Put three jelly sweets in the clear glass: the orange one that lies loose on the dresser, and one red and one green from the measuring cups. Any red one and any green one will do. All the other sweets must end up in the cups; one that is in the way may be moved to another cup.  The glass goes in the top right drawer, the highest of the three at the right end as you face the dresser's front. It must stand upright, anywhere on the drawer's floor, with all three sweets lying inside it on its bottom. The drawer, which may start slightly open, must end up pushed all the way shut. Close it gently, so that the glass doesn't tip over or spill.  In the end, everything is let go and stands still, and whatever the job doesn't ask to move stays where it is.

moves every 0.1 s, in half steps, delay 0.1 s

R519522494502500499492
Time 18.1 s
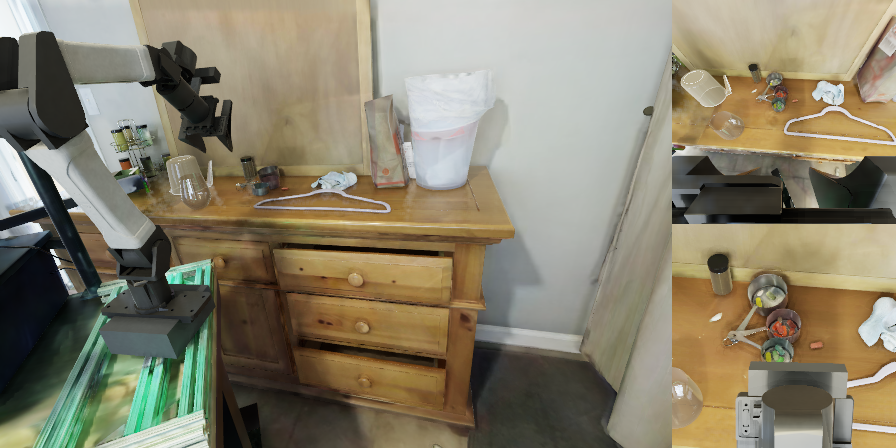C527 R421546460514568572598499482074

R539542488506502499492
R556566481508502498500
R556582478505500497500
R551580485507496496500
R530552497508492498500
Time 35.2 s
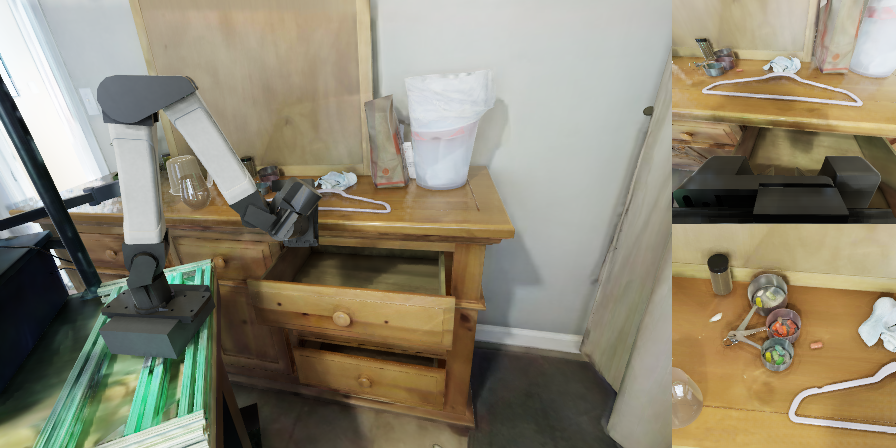C527 R476601434517545588598497483033

R495480549489506501500
R500480546489510504500
R499482548485512506500
R493478561483510507500
R495482549487506505500
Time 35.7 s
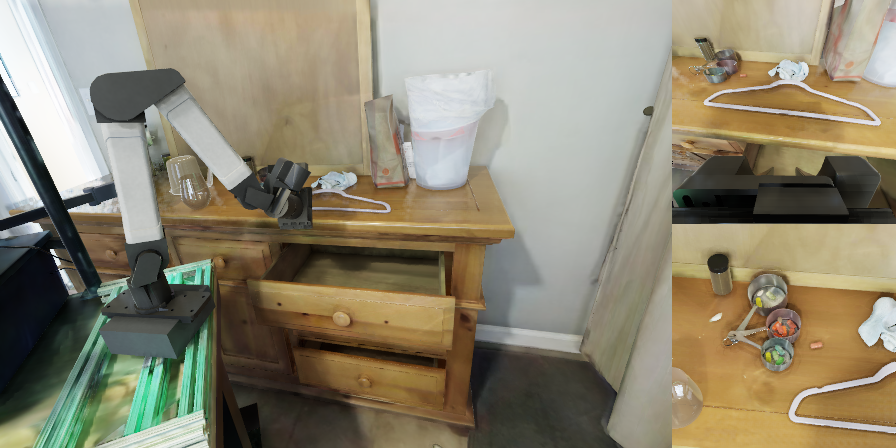C527 R471596448515548586599495486033

R496484543485508506500
R493490545483510507500
R486486561482508508500
R488490548485506506500
R490496544483508507500
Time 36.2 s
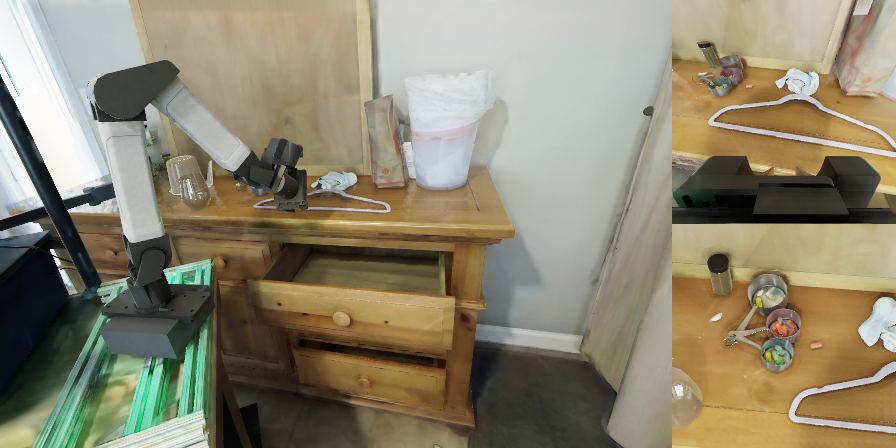C527 R468590460513551585599494488033

R488506544480510509500
R485504559477508508500
R486512544480506509500
R487522539478506510500
R486528540474508510500
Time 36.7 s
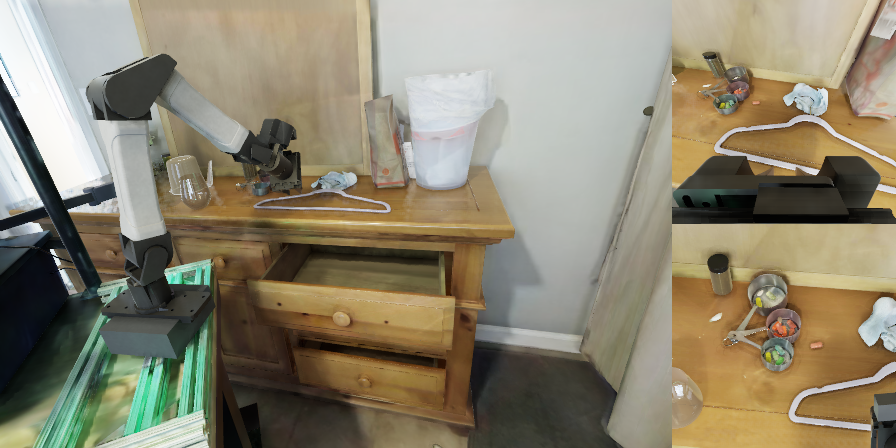C527 R463583474512552584599493491033

R483526555474506510500
R483524544477504508500
R482524542477504508500
R485530543474506507500
R484528557473506508500
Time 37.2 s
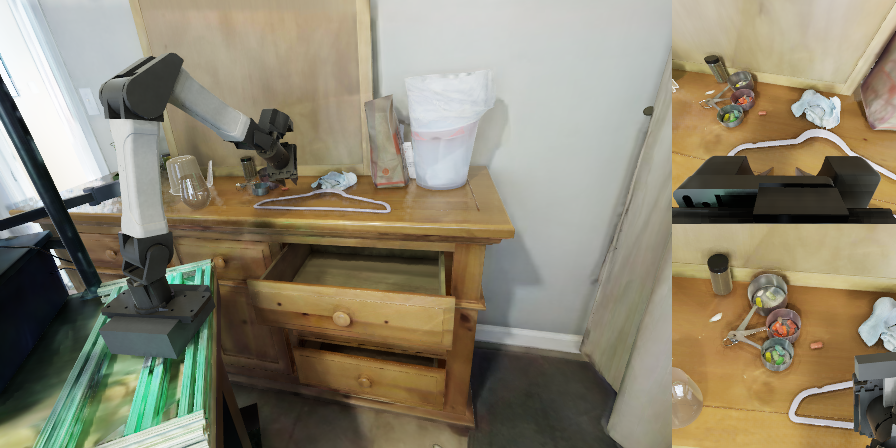C527 R460581487511558581599494491033

R483530539476506506500
R480530538474504507500
R483534539472506507500
R484534557472504507500
R482536537475504505500
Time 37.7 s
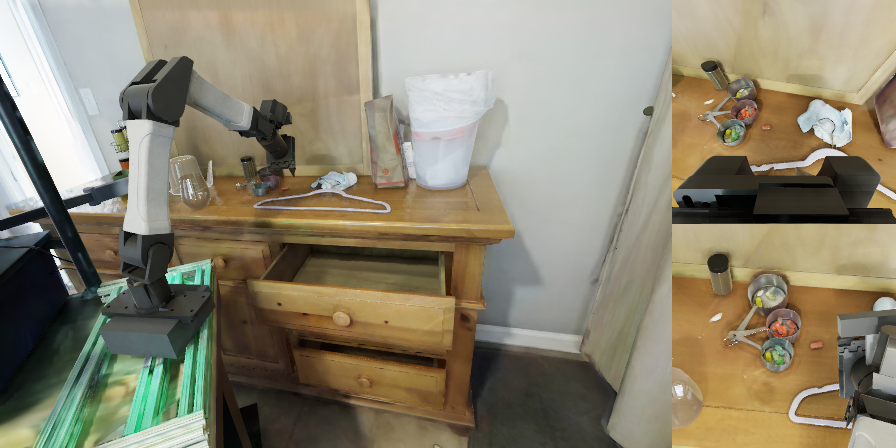C527 R456578502509561578600494494033

R478538535473504506500
R481540536472504507500
R482538551472504504500
R476540552472502504500
R476548543471502505500
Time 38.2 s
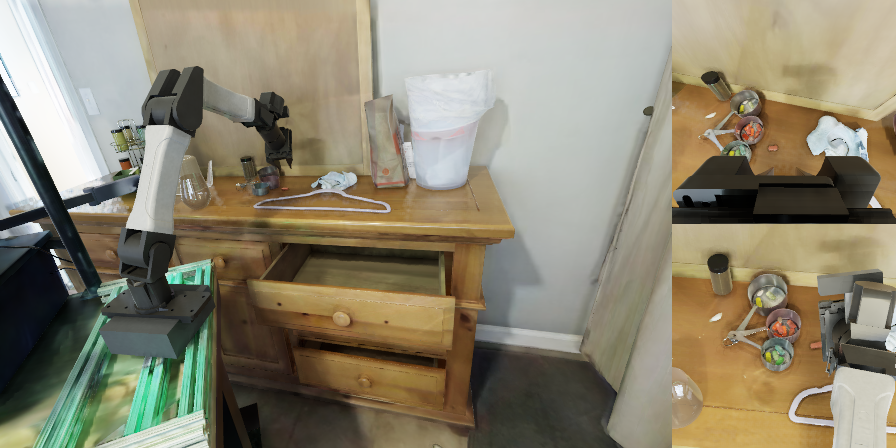C527 R451575516506564576600495497033

R481552531471504505500
R486562517471504505500
R491566505471506505500
R494566501471504505500
R495568496474504503500
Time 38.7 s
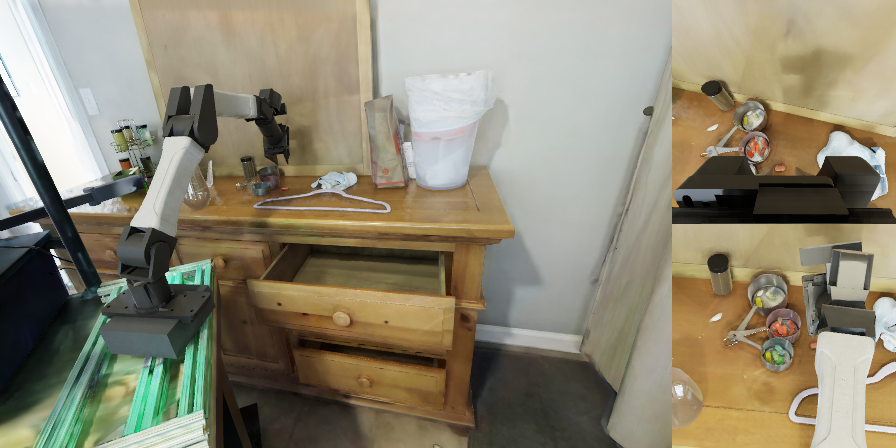C527 R448576526504568573600496498033

R495568491476504502500
R495568487479504503500
R498564492480504502500
R499562494482504501500
R501560497484504500500
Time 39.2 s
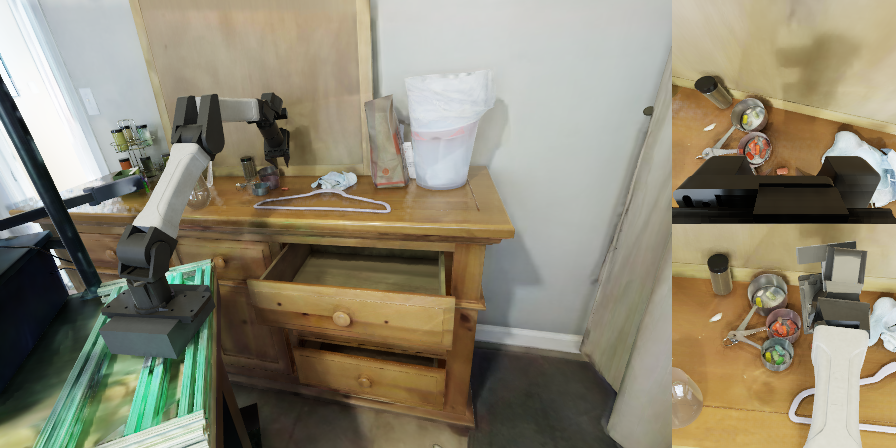C527 R447580528504571571600497498033

R501556493485504502500
R499552489485504502500
R499548487485504502500
R500546488485504502500
R500546488484504500500
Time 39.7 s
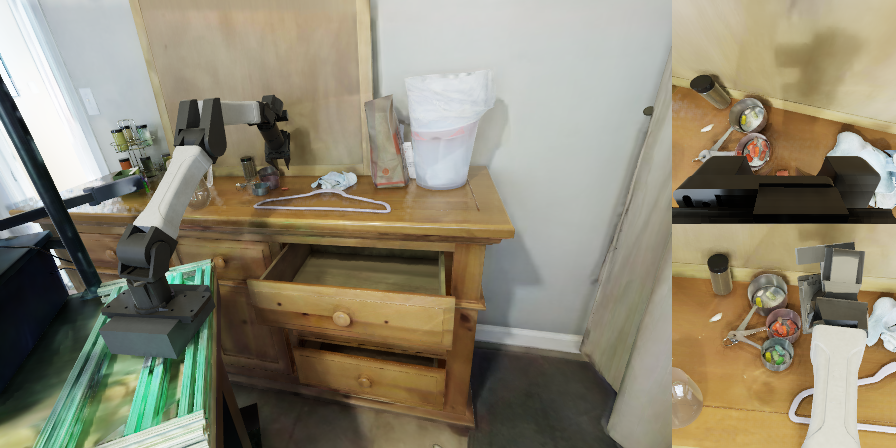C527 R447581529504571570600497498033

R500546488486504499500
R500544484487504501500
R498534485489502501500
R500522488492502502500
R500520491
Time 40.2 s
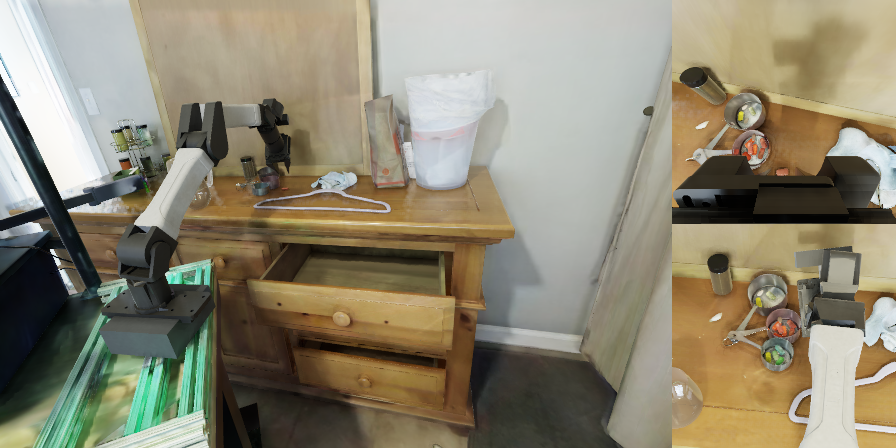C527 R447585528505574567600496497033

R500516496
R501506497
hold
R501496502
R501494502
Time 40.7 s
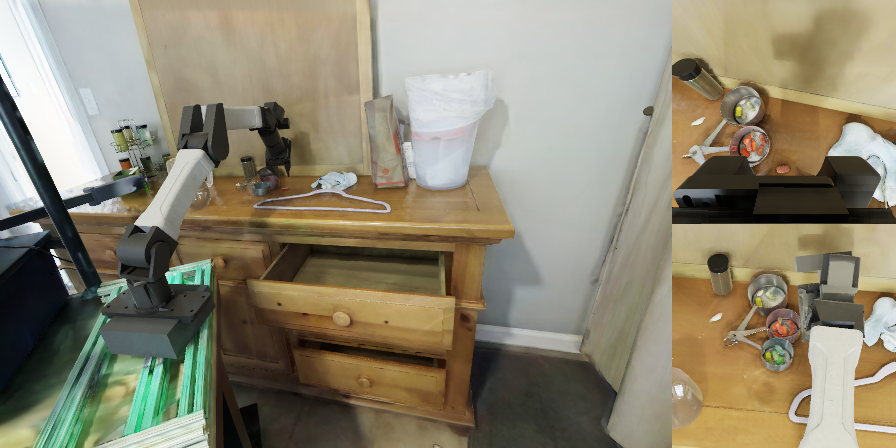C527 R447588526505576565600497496033

R501494502
R501494502
R501494502
R502492503
R502492503
R502492503
R502492503
R502492503
R502492503
R502492503
R502492503
R502498503502498499500
R500504504
R500508504
R500514504499496498500
R498520505
R498524505499494498500
R498530505497494499500
R497536504497492499500
R496536505497492499500
R497532506499492498500
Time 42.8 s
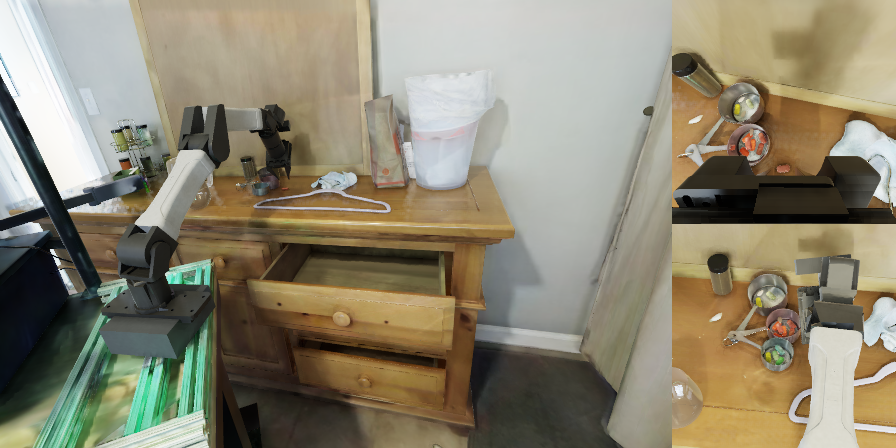C527 R447590526504577564600497497033

R496532505500492500500
R497536504498492501500
R497542502496492500500
R495540503496492500500
R494538501496492500500
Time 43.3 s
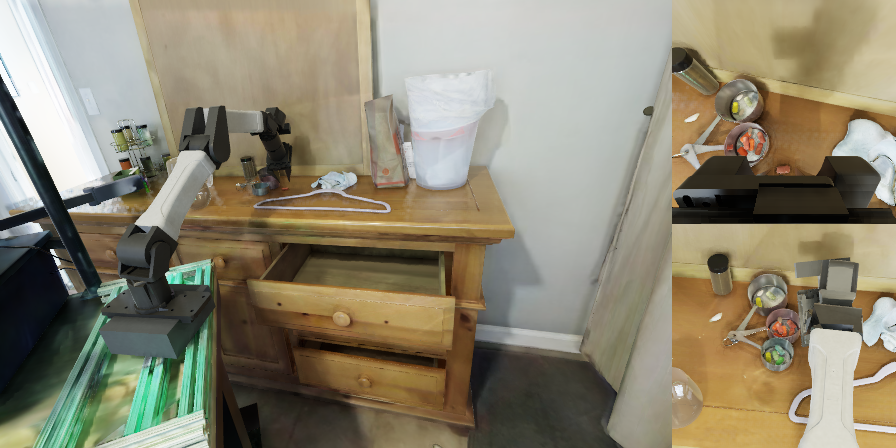C527 R447593526504578563600498497033

R497528502498492501500
R497522504500492500500
R495522503500492500500
R493524504498492501500
R495528503498492501500
R495530503498492501500
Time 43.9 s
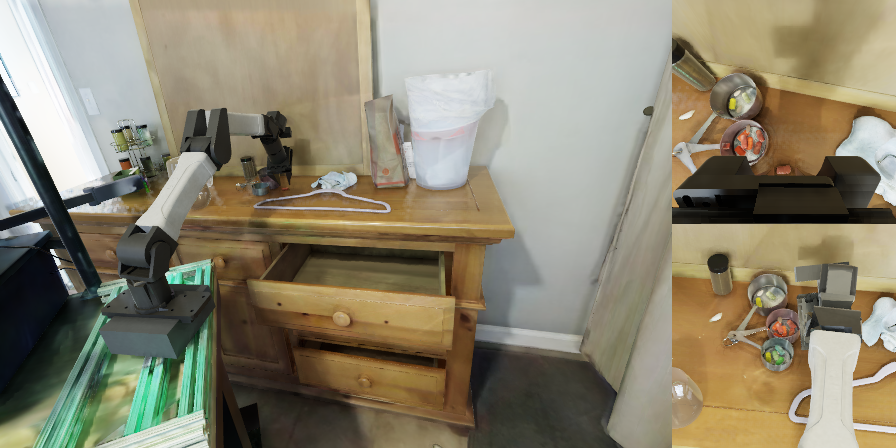C527 R447595526504579562600498497033

R495528503498492501500
R495528503498492501500
R495528503498492501500
R495530503498492501500
R495530503498492501500
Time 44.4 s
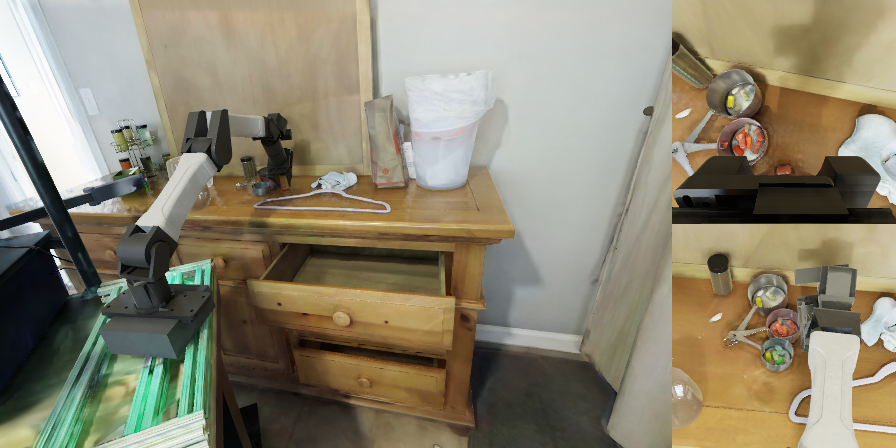C527 R447597525503579561600498497033

R495528503498492501500
R495528503498492501500
R495530503498492501500
R495526503498492501500
R495522503500492500500
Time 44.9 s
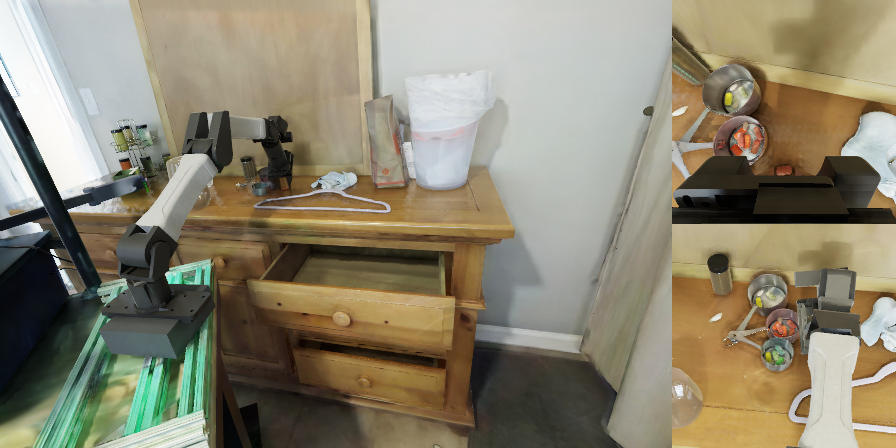C527 R447599525503580560600499497033

R495520503500492500500
R495520503500492500500
R500500500500500500500
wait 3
R500500500500500500495
R500500500500500500495
R500500500500500500495
R500500500500500500495
R500500500500500500495
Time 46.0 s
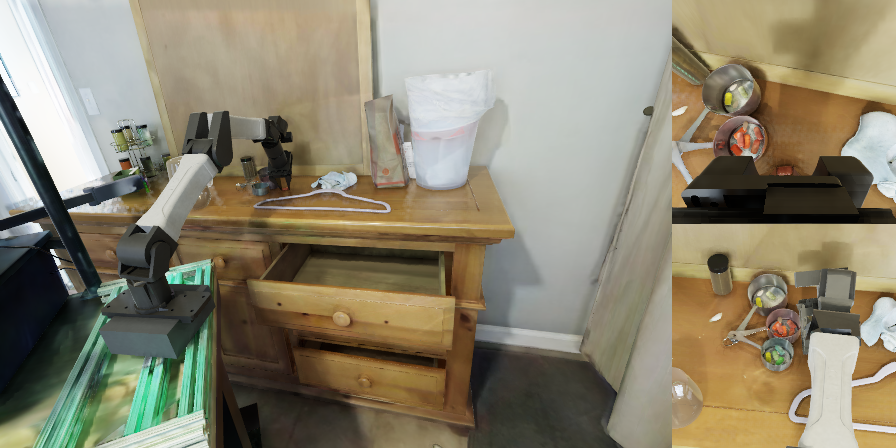C527 R447599525503580560600499497022

R498500501500500500495
R500500500500500500495
R500500500500500500495
R500500500500500500507
hold
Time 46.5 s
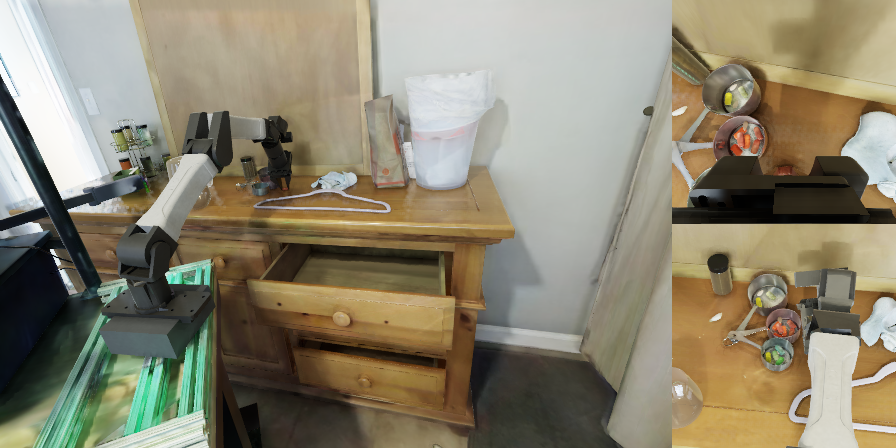C527 R447599525503580560600499497021

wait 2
R501480502503500498500
R501460506508500498500
R502440508511500496500
R503420510514500497500
R483404503512498498500
R460386495512496498500
R435380486509494500500
R414386477505494502500
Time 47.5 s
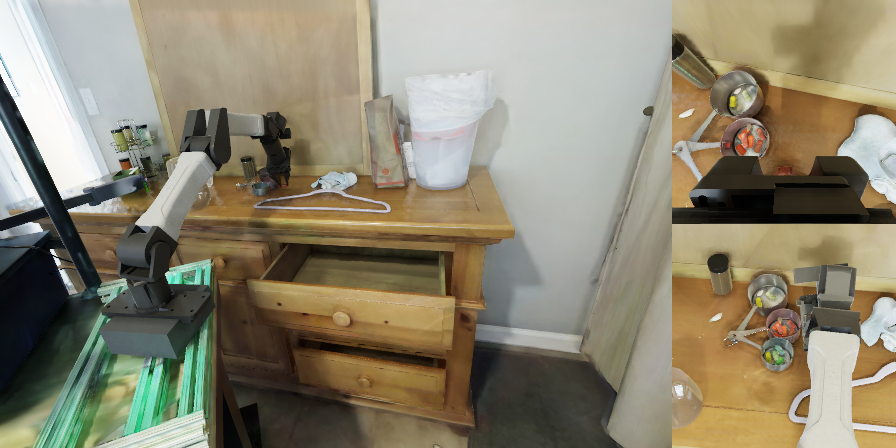C527 R444592525503578562600498498021

R404402471501494502500
R428434469
R434446463495500503500
R438450459495502503500
R430442452493500504500
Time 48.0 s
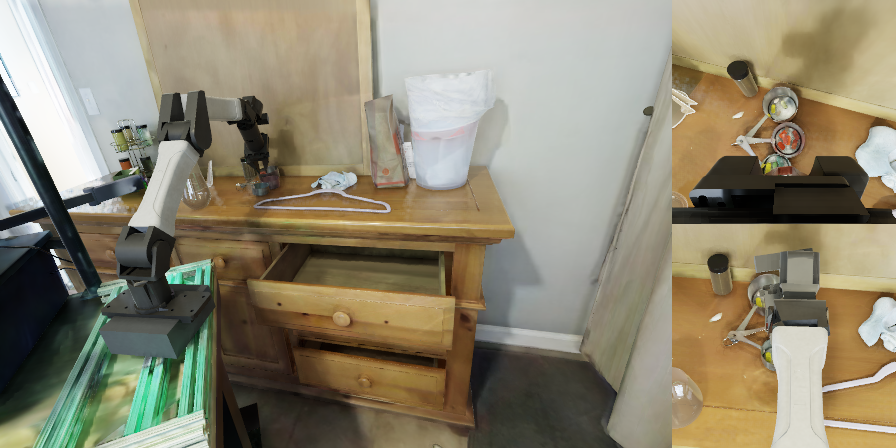C527 R428582522498578562600500504021

R443438463
R433430466498500501500
R429432462498500501500
R423438451495500503500
R437446457
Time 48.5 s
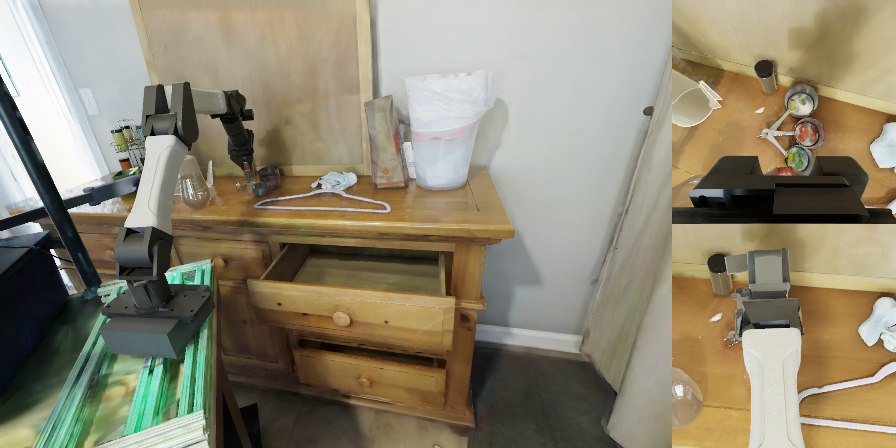C527 R415576518494579561600501508021

R437448457493498504500
R436448455491496505500
R426448449490492506500
R436442458493494504500
R430430461496492505500
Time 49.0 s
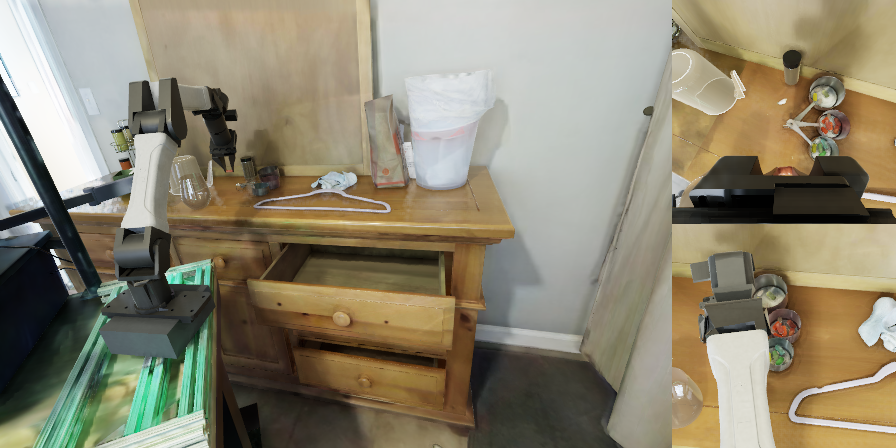C527 R401575512489584553599505513021

R427422463497492506500
R420422460496490509500
R434436463496492509500
R433450457491490509500
R437460457490490510500
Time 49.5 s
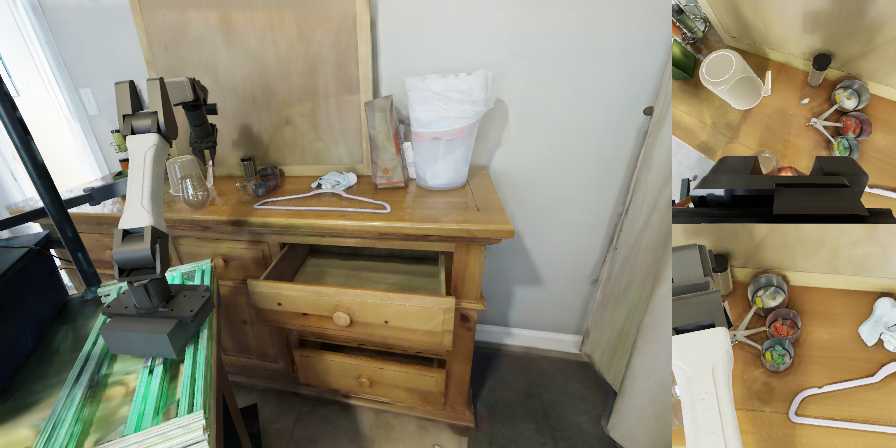C527 R389567509484585551598507519021

R436462460491490509500
R438472463491490509500
R447480466489492509500
R461492471488494507500
R472502479490498506500
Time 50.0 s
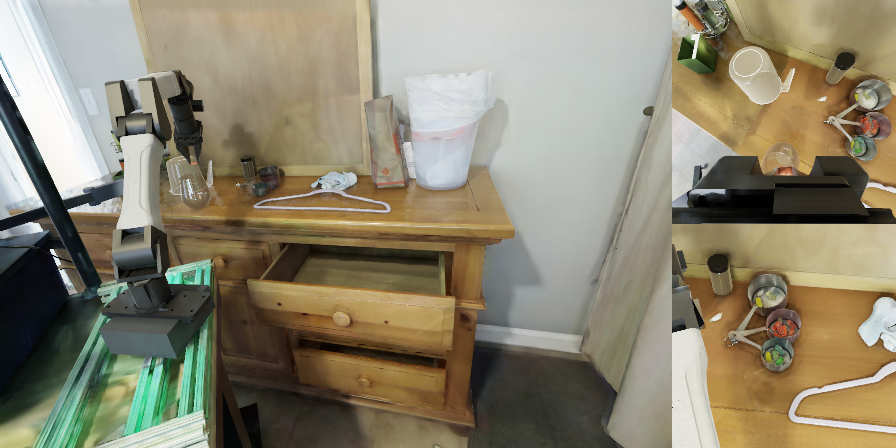C527 R380563505479585548596510524021

R479520479487498505500
R479528479484498504500
R477532479483498503500
R476532477483498503500
R475522480486498503500
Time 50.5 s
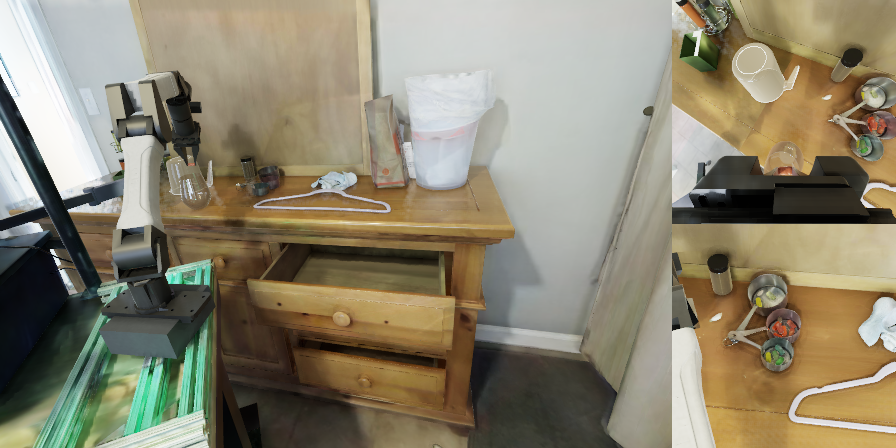C527 R378566504478587544596512525021

R480508484491498505500
R484502488493498504500
R487500489494500506500
R487500489493500504500
R487500489493500504500
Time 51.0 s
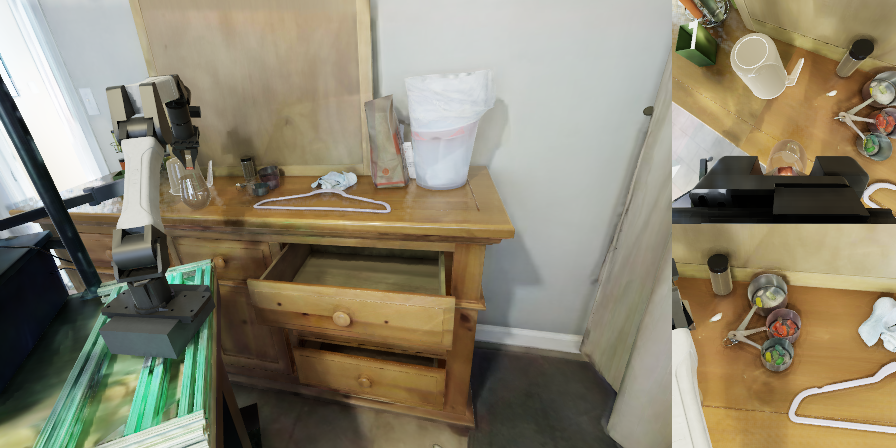C527 R377567503478588542596512525021

R487500489493498504500
R489500488495498503500
R491500489
R494500494
hold
